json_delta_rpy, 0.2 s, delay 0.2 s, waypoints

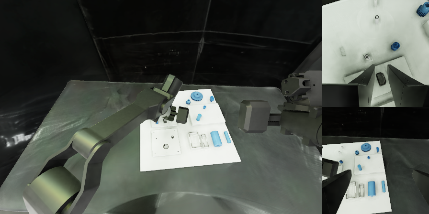R 353 -248 280, 76 1 -65, 1 -100 0, 86. L 482 -12 55, 46 -12 -88, -24 -97 0, 17. Camera 153 -3 551, 59 2 -81, 2 -100 -1

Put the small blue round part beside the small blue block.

{"right": {"position": {"x": 0.1, "y": -0.4, "z": 0.1}, "rotation": {"roll": 0.0, "pitch": 0.0, "yaw": -0.1}}, "left": {"position": {"x": 18.6, "y": -28.0, "z": -0.8}, "rotation": {"roll": -0.1, "pitch": -3.0, "yaw": -16.3}}}
